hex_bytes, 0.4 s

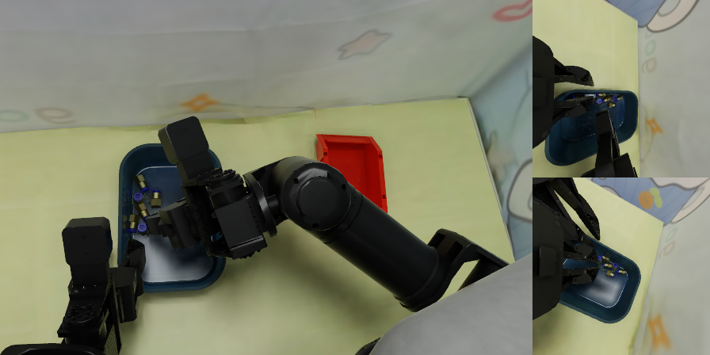R -49 786 183, -40 90 20, 82 25 51, 9. L -106 790 138, -1 79 62, 100 -5 8, 24. Camera 853, 15 94 31, 99 -15 0

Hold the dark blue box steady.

7BF82F93087F75A72EEC57CA8058387F87FF811FFF
